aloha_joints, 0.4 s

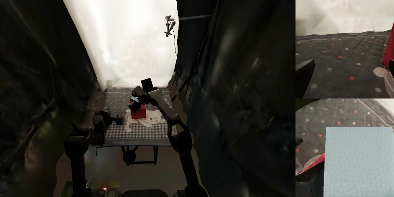R joints 21 136 124 -38 -16 -23, 555 14 130, 49 48 -73, 75 -66 7, 55. L joints -3 129 54 66 15 -1, 536 171 60, 93 -32 -15, -32 -95 5, 86. Camera -87 -28 886, 66 -3 -75, -4 -100 0
[-0.060, 2.253, 0.945, 1.153, 0.269, -0.011, 1.00, 0.365, 2.369, 2.170, -0.658, -0.284, -0.408, 0.64]

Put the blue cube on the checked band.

[-0.060, 2.254, 0.945, 1.153, 0.269, -0.011, 1.00, 0.407, 2.125, 1.936, -0.656, -0.257, -0.376, 0.52]
